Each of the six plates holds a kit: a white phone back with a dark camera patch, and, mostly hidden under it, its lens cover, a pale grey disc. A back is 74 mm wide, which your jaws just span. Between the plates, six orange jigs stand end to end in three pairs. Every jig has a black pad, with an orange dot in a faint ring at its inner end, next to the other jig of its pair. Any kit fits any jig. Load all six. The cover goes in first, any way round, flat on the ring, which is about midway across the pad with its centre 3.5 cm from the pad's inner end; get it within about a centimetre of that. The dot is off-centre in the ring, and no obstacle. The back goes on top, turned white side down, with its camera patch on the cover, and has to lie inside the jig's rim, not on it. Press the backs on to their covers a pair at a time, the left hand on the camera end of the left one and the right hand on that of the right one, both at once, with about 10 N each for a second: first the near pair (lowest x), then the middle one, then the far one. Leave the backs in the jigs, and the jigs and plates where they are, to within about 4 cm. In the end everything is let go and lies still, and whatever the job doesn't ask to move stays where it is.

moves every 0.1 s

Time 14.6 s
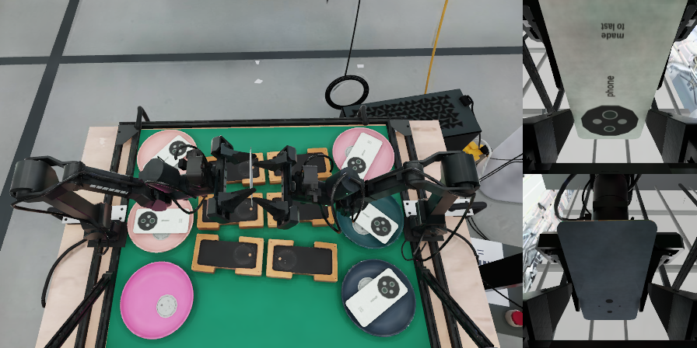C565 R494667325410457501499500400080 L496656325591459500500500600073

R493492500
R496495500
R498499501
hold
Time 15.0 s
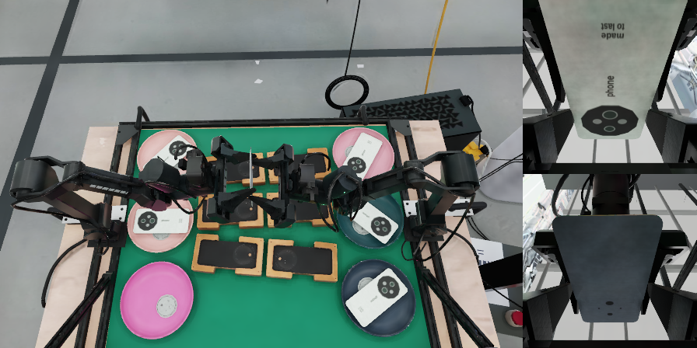C565 R492665325410457501499500400080 L496656325591459500500500600073

hold
hold
R500499499500500500460
R500500500500500500460
R500500500500499500460
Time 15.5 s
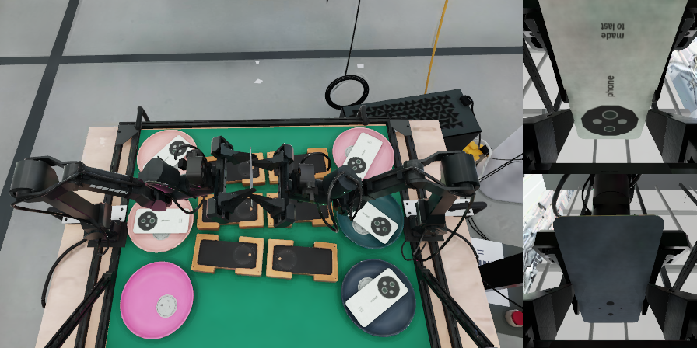C565 R492665325410457501499500400073 L496656325591459500500500600073

R500500500500500500460
R500500500500500500460
hold
hold
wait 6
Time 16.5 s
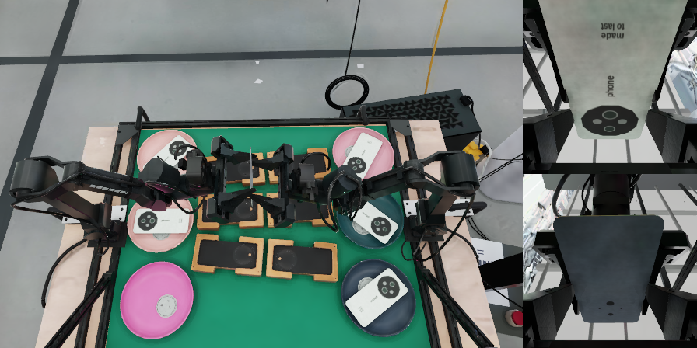C565 R492665325410457501499500400073 L496656325591459500500500600073

L500500500500500500514
L500500500500500500507
L500500500500500500506
hold
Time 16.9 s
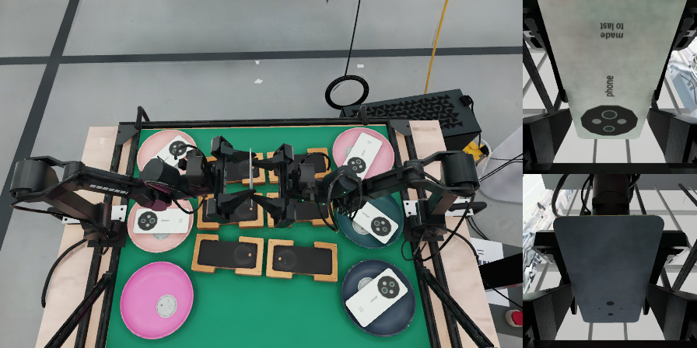C565 R492665325410457501499500400073 L496656325591459500500500600078

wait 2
R506497499 L495496500
R511494499 L489493500
R514491500 L486493500500501508500
R515491501 L486494500501501517500
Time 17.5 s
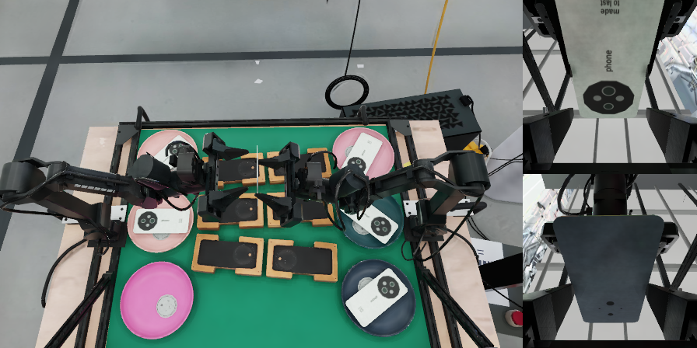C565 R496662324410457501499500400073 L492653325594465500500500600079

R515491500499500491490 L486494499501501522500
R515492498499500483490 L485493497501501521500
R514494496499501478490 L486492495502502521500
R513494496499501479490 L487495494502502521500
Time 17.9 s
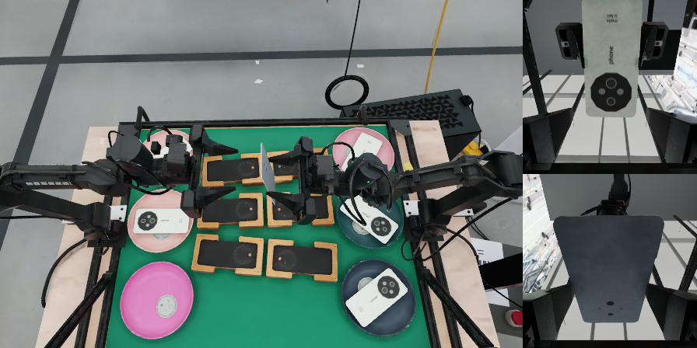C565 R501659324403475501499499400073 L487651324600491498502500600079

R512492495498501480490 L488494493502501521486
R512494496498501479490 L489494492501501521486
R512494495498501479490 L490494493501501521491
R511495496498501479490 L491496494502501521500
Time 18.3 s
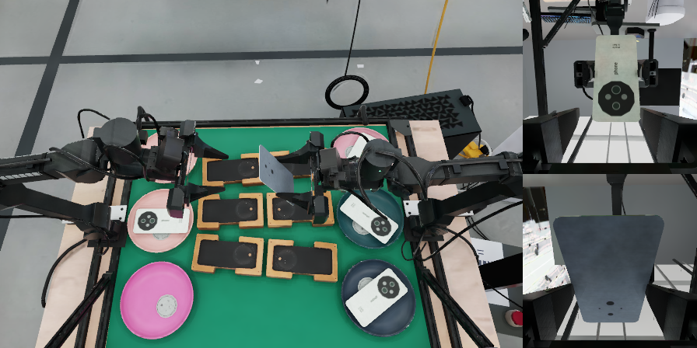C565 R506656322400507502498498400073 L482648320597524495505499600065

R509496497499501479490 L492497494502501522500
R508496497499501479490 L492497495502501522500
R504498498499501487490 L496498497501500513500
R501500499499500496490 L499500499500500504500
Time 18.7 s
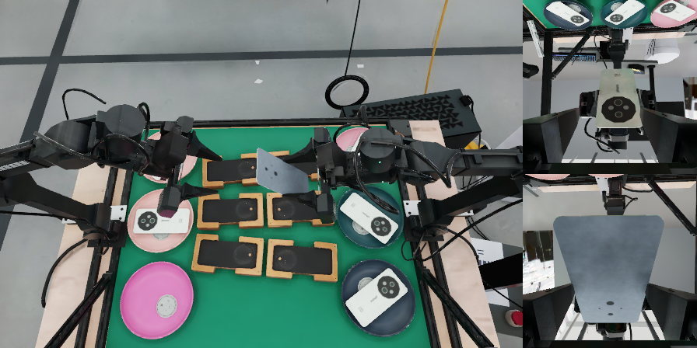C565 R509655320405530503496498400073 L479647318589545495506499600065

hold
hold
hold
hold
L501504496500501501500
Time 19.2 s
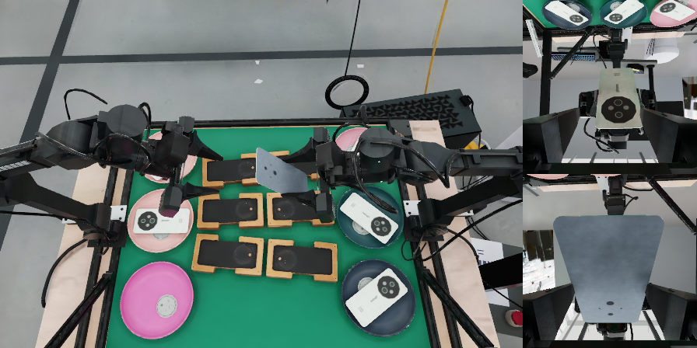C565 R509655321404529503496498400073 L479647319589545495506499600065

L503517486500504503500
L505534473501508507500
L505552459501512510500
L500566447502515513500
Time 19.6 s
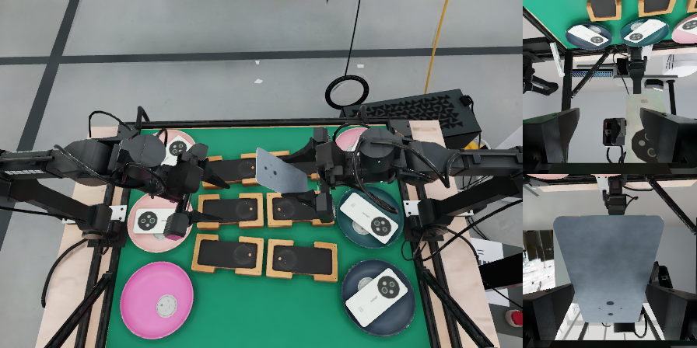C565 R509655321404529503496498400073 L481659308584552486516500599065

L492578439503517515500
L479587435505519516500
L466591437506520517500
L452592441508521517500
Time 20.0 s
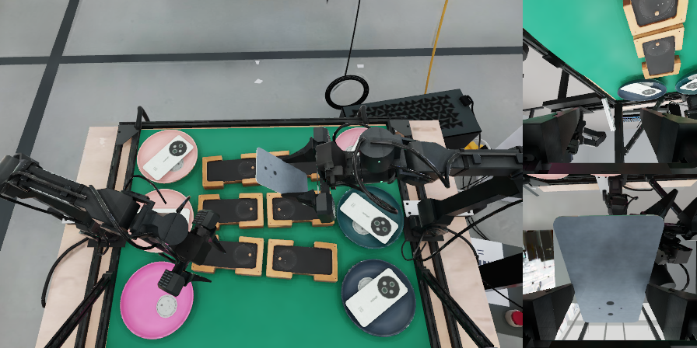C565 R509655321404529503496498400073 L473693283564570470542501591065

L443588451509520515500
L436584463510520514500
L435574476510518513500
L439563487510517510500
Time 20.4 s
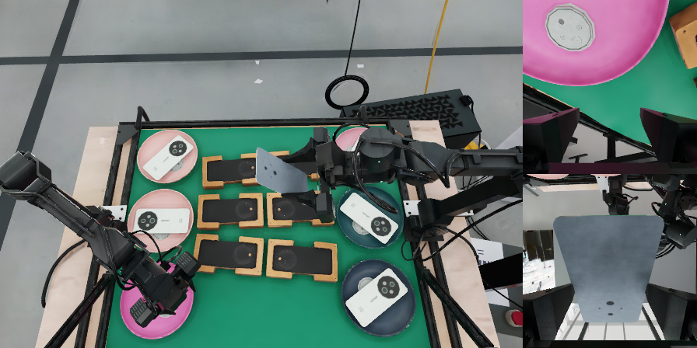C565 R509655321404529503496498400073 L446729266536587466567501574065

L447550496509514508500
L460536501507510506500
L476520502504506503500
L491508501
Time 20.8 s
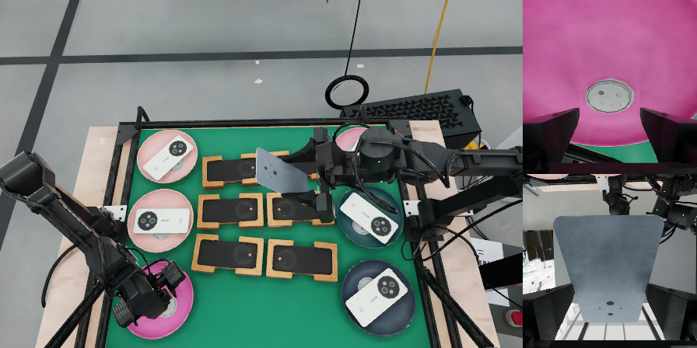C565 R509655321404529503496498400073 L432741266526591469576501565065

L499502501
hold
hold
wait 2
R502509494499500497490
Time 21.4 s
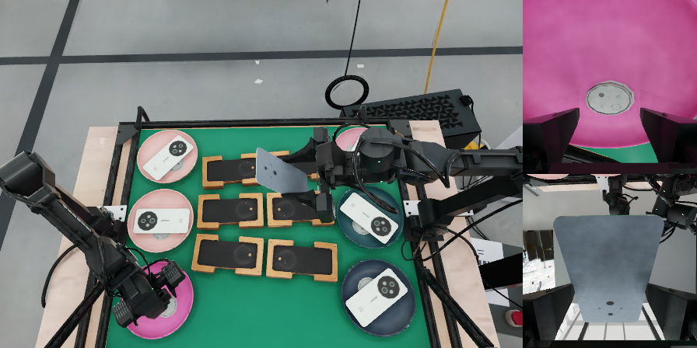C565 R509656320404529503496498400073 L432741266526591469576501565065

R509536475494498488490
R522569453489496478490
R541596440487496468490
R562608439490497463490
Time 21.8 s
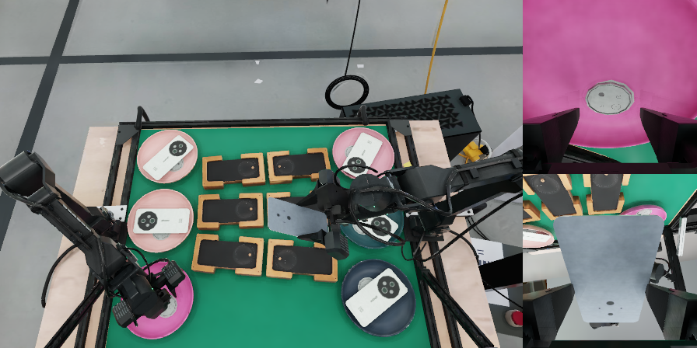C565 R522684302420559493498486401073 L432741266526591469576501565065

R580608450497499462490
R587596469504500465490
R583577487508501472490
R567556501510502480490
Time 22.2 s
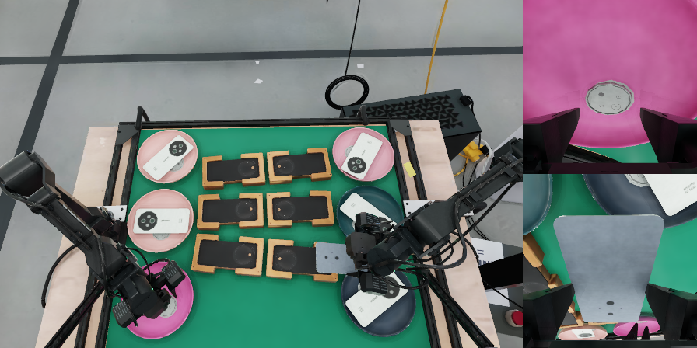C565 R555719291453588499492494400073 L432741266526591469576501565065

R541532505508501489490
R516512504504500496490
R503502501
hold
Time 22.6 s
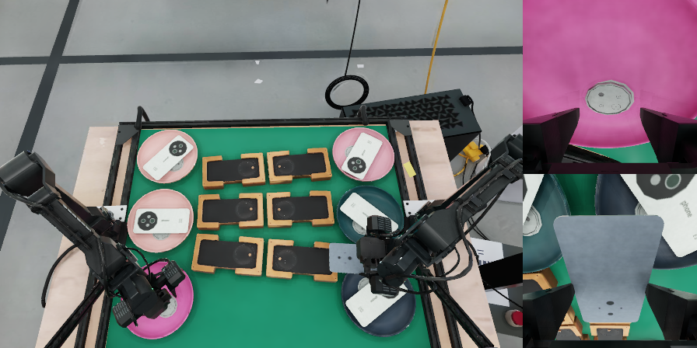C565 R562724293458591504492500400073 L432741266526591469576501565065

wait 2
L500502500
L500504500
L500505500
L499505501
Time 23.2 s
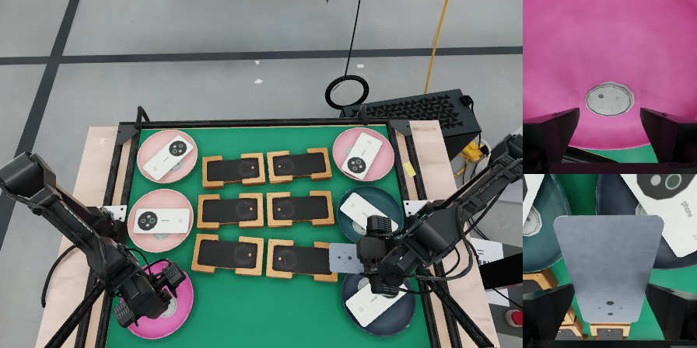C565 R562724293458591504492500400073 L432742266526591469576501565065

L499503500
L499504500
L499505501
L499506501
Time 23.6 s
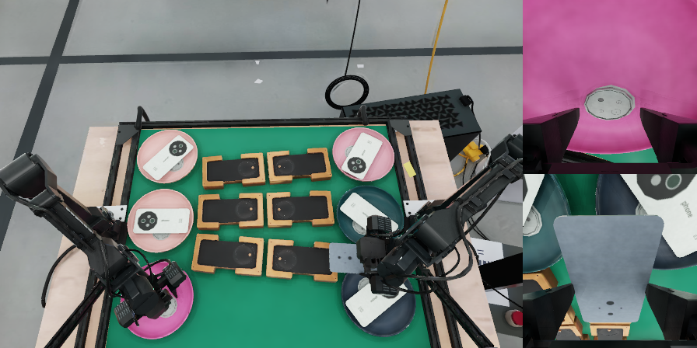C565 R562724293458591504492500400073 L432744266526591469576501565065

L499506501
L499505501
L499504500
L499504500
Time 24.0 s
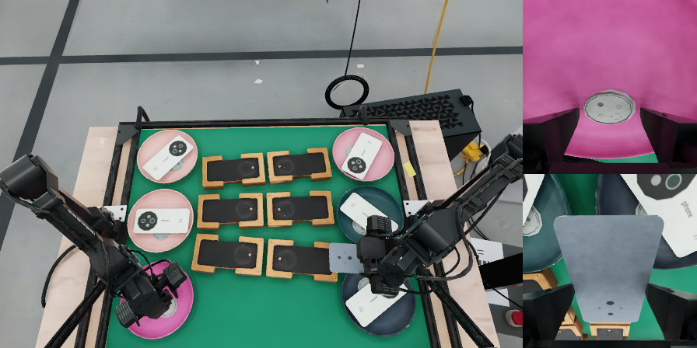C565 R562724293458591504492500400073 L432745266526591469576501565065

L500500500
L500500500
hold
hold
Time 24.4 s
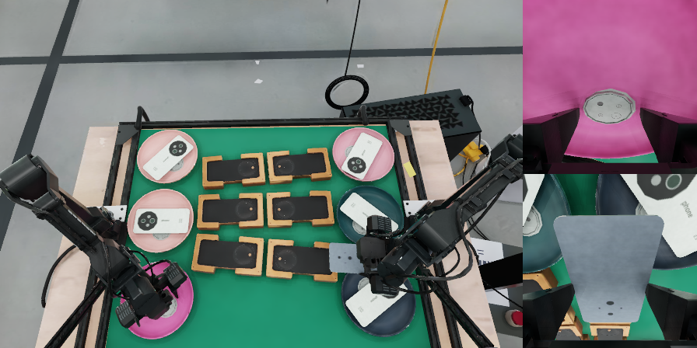C565 R562725293458591504492500400073 L432745265526591469576500565065

L499501500500500500460
L499501501500500500460
L499501500500500500460
L500501500500500500460
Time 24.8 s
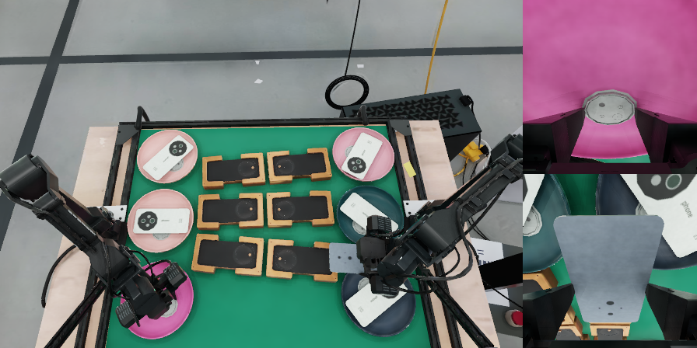C565 R562725293458591504492500400073 L432745265527591469576500565053

L500500500500500500460
L500489500
L500478500
L501472499
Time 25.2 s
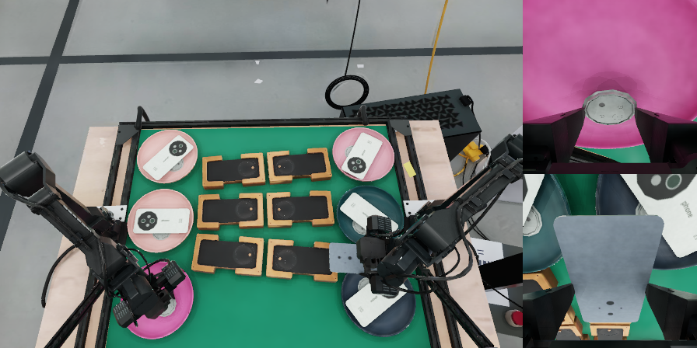C565 R562725293458591504492500400073 L432742266526591469576500565053

L501471499
L501482500
L500493499
L500500499
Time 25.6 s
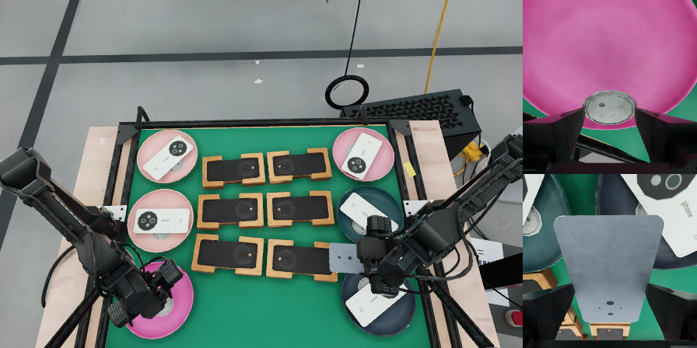C565 R562725293458591504492500400073 L432734266526591469576500565053

hold
hold
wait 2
L504498499499499500490
L514496498500496500490
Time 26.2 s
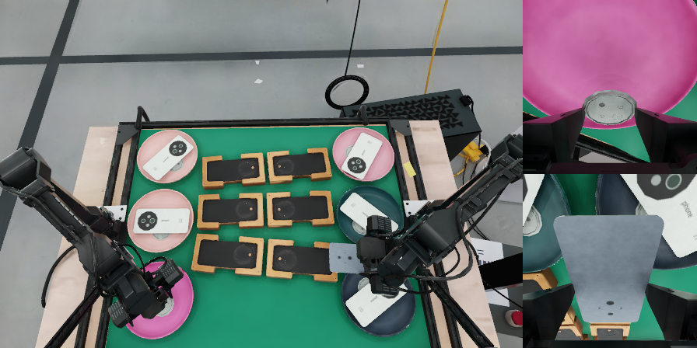C565 R562725293458591504492500400073 L433734265527591469575500566053

L529491496500492500490
L543488495500489500490
L557487498500486499490
L567489502500484499490
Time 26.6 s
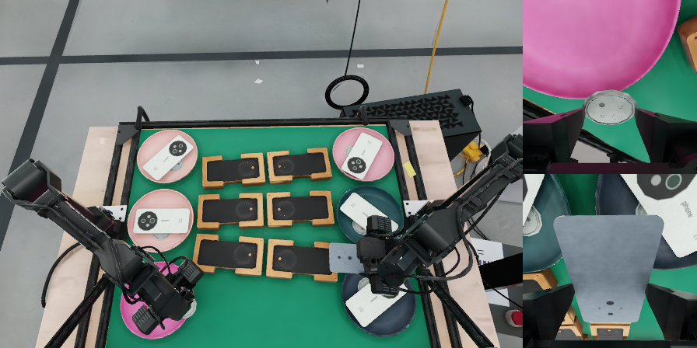C565 R562725293458591504492500400073 L451730265531591474564500577053

L576491508499482499490
L581495516499480500490
L582500525500480500490
L580505533500480500490
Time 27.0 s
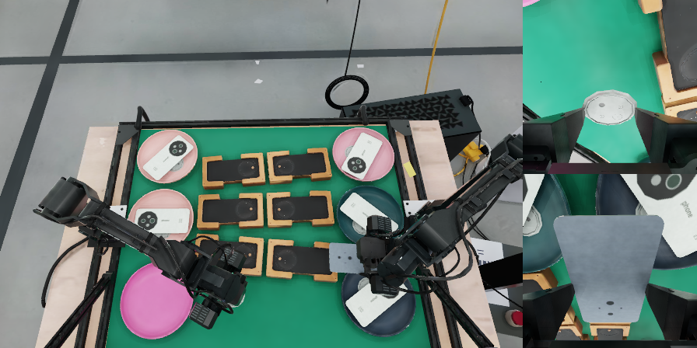C565 R562725293458591504492500400073 L483730273537591483541501591053

L575509539500481500490
L568512543500482500490
L557513543500484500490
L545512540500487499490
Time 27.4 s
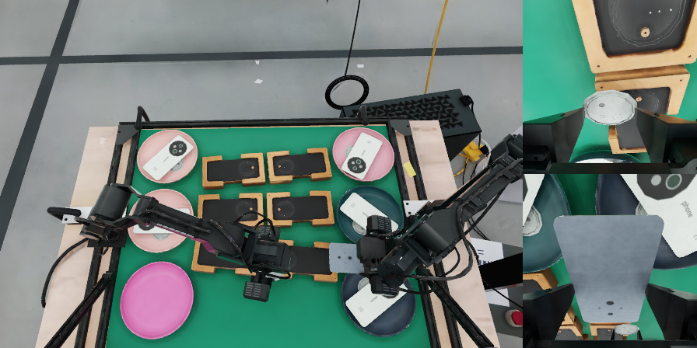C565 R562725293458591504492500400073 L508735290540591492518500598053

L532510532500491499490
L519507519500495500490
L508502507
hold
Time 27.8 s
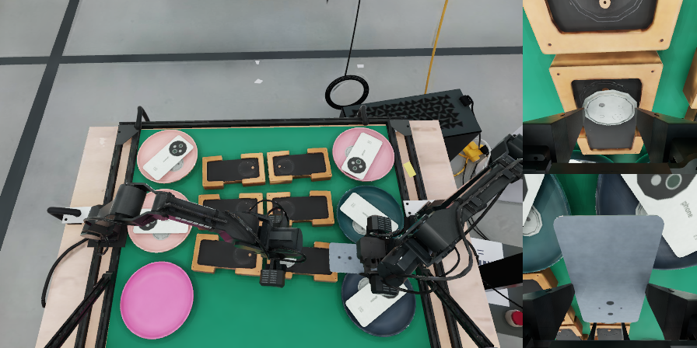C565 R562725293458591504492500400073 L514738297540591495511500599053

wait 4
L500502500
L500504500
L500505500
L500504500
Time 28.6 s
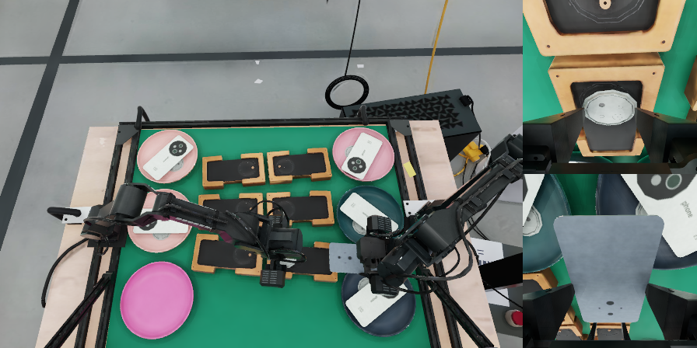C565 R562725293458591504492500400073 L515739297541591495511500599053

L499505500
L499506500
L500506500
L499504500
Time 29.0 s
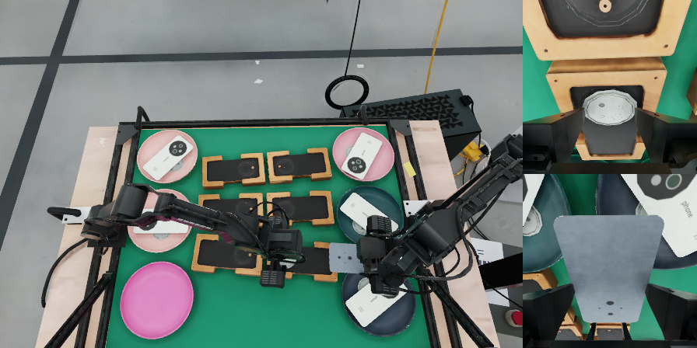C565 R562725293458591504492500400073 L515740297541591495511500599053

L500503500
L500503500
L500503500
L500503500
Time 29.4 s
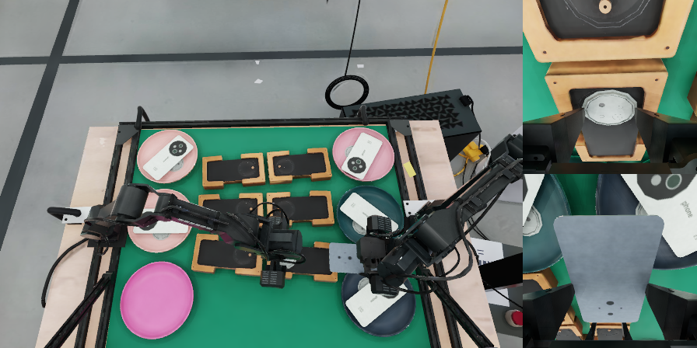C565 R562725293458591504492500400073 L515741297541591495511500599053

L500500500
hold
hold
hold
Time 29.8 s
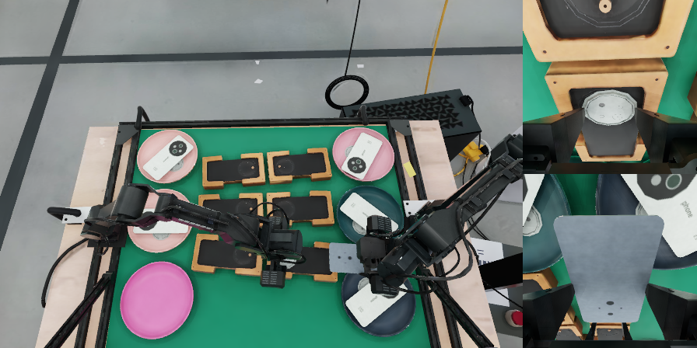C565 R562724293458591504492500400073 L515741297541591495511500599053

hold
L500500500500500499514
L500501500500500500508
L500501500500500500506
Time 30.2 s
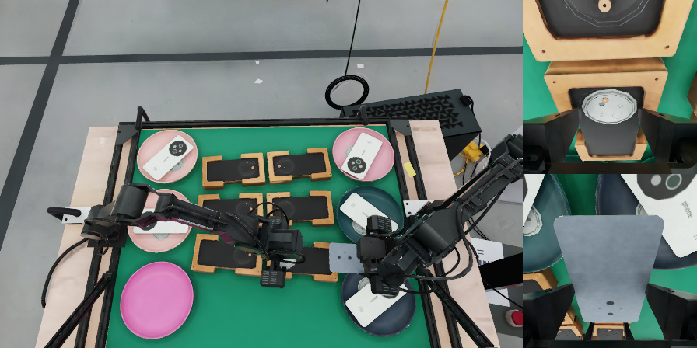C565 R562724293458591504492500400073 L515741297541591495511500599061

hold
hold
hold
L499492500
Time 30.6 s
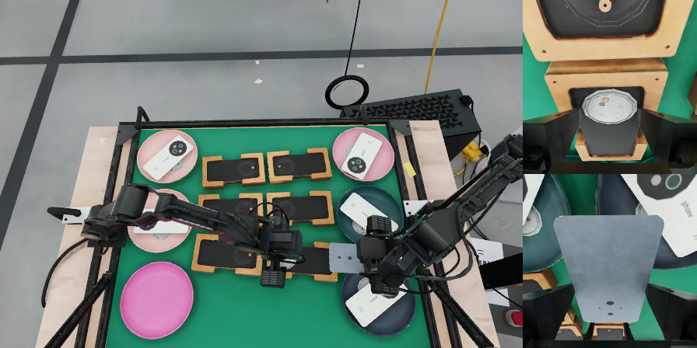C565 R562724293458591504492500400073 L515741297541591495511500599061

L499483500
L485470504496492500519
L471462510492485500519
L461466513490481501512
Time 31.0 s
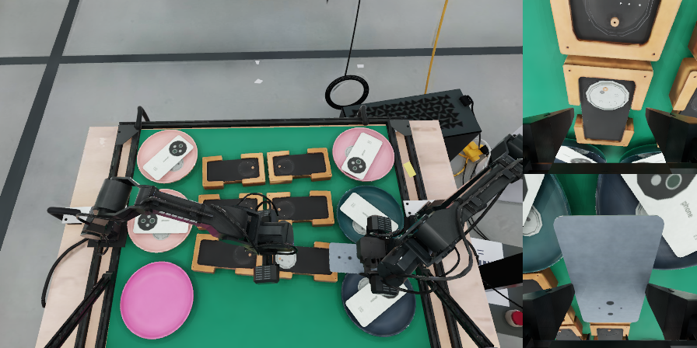C565 R562724293458591504492500400073 L507730299541591495498506600078

L461471513491481501500
L477484508495488501500
L493494502498496500500
hold
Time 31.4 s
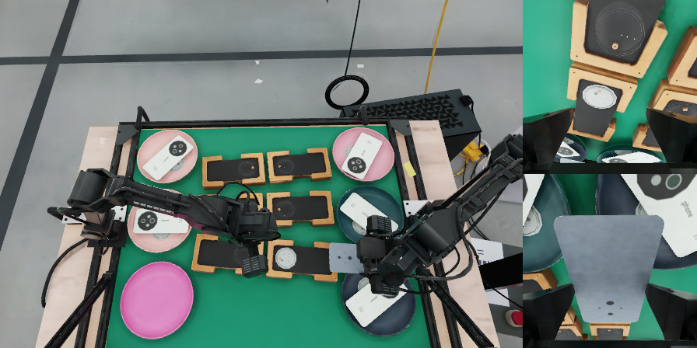C565 R562724293458591504492500400073 L499724301541591495484513598078

hold
L501498500
hold
L500499501
L498500502499498501500
L496501503498495502500
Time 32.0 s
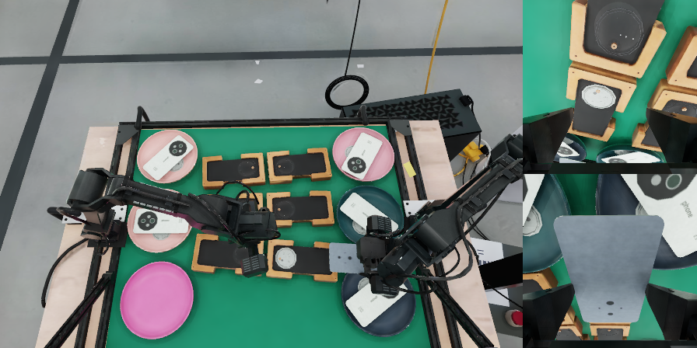C565 R562724293458591504492500400073 L499724302541591495482513598079

L493504505498492503500
L491504506497490503500
L488505508496488505500
L486505509495485505500
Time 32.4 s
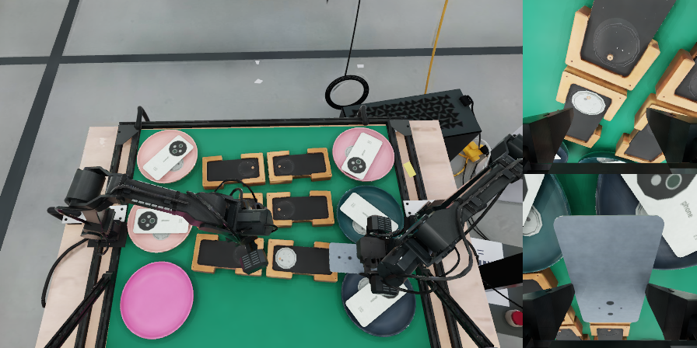C565 R562724293458591504492500400073 L495725304537593496470516594079

L484507510495483506500
L482508511495481506500
L480507512495479507500
L478508512495477507500
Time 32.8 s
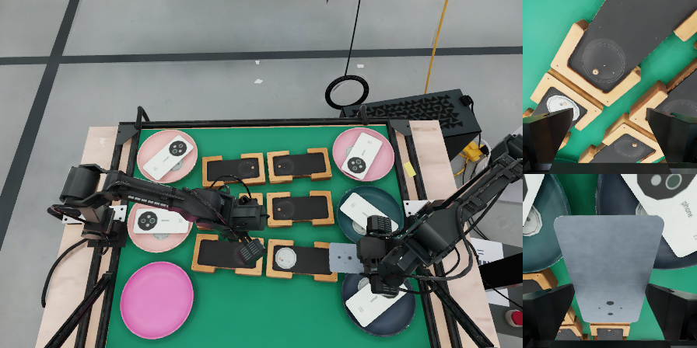C565 R562724293458591504492500400073 L487728308529596499442518579079

L476508513495476508500
L475509513495475508500
L474508513495473508500
L472508513495471508500
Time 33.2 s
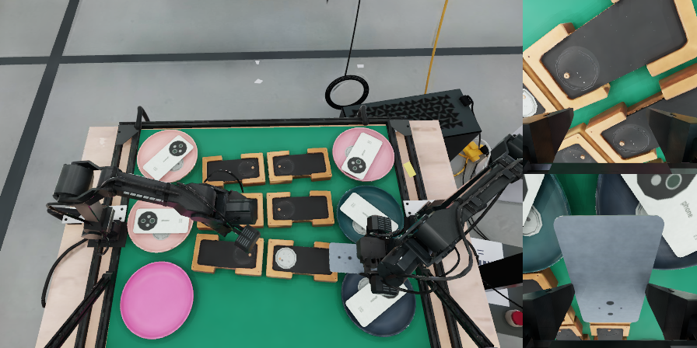C565 R562724293458591504492500400073 L477731313518598501416515552079

L471508513496470508500
L469508513497470509500
L468507512498470509500
L467507512499469509500
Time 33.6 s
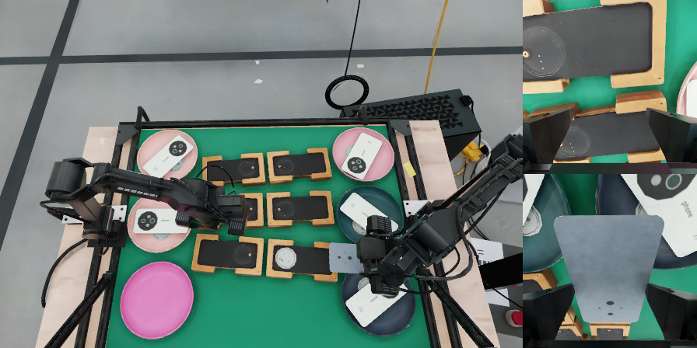C565 R562724293458591504492500400073 L465733318506600503401505513079

L467506511500468508500
L467506511500468508500
L467505510501468508500
L467505509502468508500
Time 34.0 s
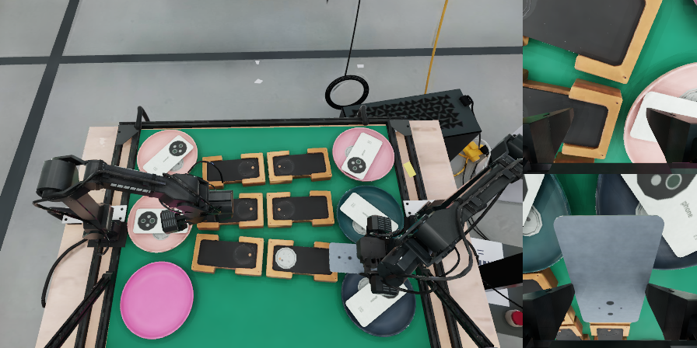C565 R562724293458591504492500400073 L452735322493600504405495469079

L467504508503469508500
L466504507503470508500
L468503506504470508500
L469502505505471508500
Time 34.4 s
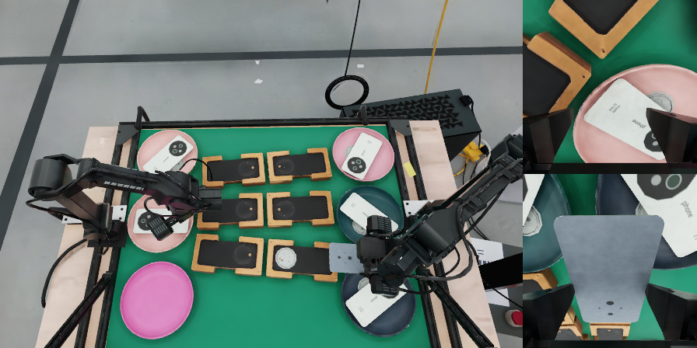C565 R562724293458591504492500400073 L439736324481598503427488432079

L470501505505473507500
L470502504505474507500
L472502504506475507500
L474500503506476507500
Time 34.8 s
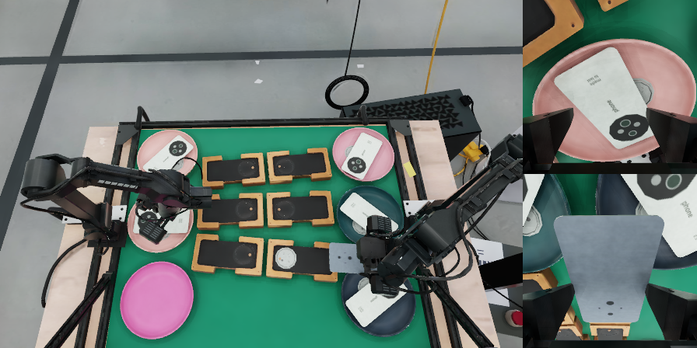C565 R562724293458591504492500400073 L427737325470595502457488410079

L476500502506478506500
L478500502506480506500
L479500501506483506500
L482499501506484505500
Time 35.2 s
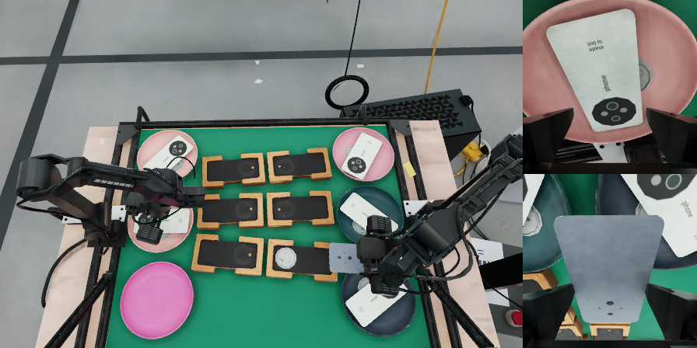C565 R562724293458591504492500400073 L420737326463593500481493402079

L484500501505486504500
L487500501504489503500
L489500500503492503500
L493499500503494502500
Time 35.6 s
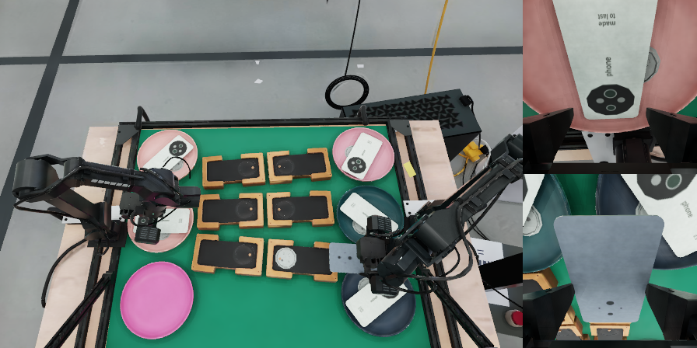C565 R562724293458591504492500400073 L414736326458591499497498400079

L496499500502496501500
L498500500
hold
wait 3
R496501499
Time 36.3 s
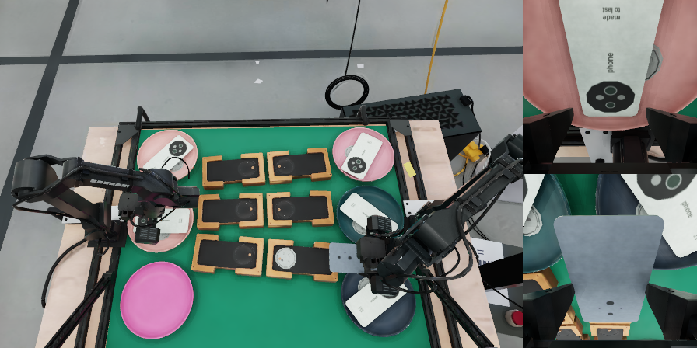C565 R562725293458591504492500400073 L413736326457590500500500400079

R483503497
R466505496499501499490
R452509497
R443515501
